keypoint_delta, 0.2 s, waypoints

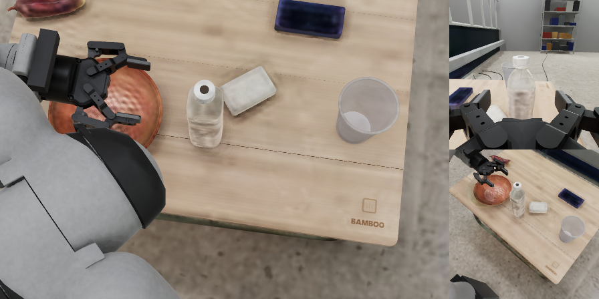R -133 859 336, 98 11 -13, -13 0 -99, 85. Camera 1047, 0 96 27, 100 0 0

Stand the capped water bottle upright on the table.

R508484499501497493501498502
